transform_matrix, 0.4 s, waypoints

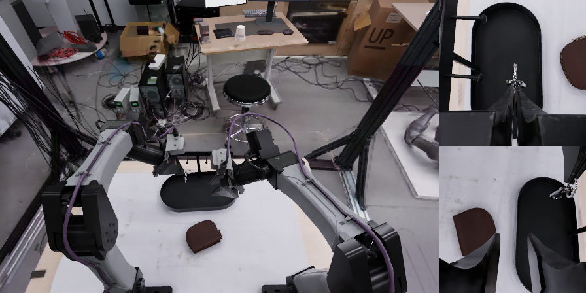R 252 6 216, -3 91 -40, 99 9 13, 29. L 330 112 193, 5 -82 -57, -100 -3 -5, 2. Camera -92 -13 809, 65 0 -76, -1 -100 -1
right matrix: -0.160 0.987 -0.032 0.252 0.395 0.093 0.914 0.006 0.905 0.134 -0.404 0.216; gripper: 0.029
left matrix: -0.024 -0.998 0.053 0.330 -0.574 -0.029 -0.819 0.112 0.819 -0.050 -0.572 0.193; gripper: 0.002

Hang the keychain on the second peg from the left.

right matrix: -0.159 0.987 -0.031 0.252 0.395 0.093 0.914 0.006 0.905 0.133 -0.405 0.216; gripper: 0.030
left matrix: -0.028 -0.998 0.053 0.341 -0.572 -0.027 -0.820 0.113 0.820 -0.054 -0.570 0.192; gripper: 0.000
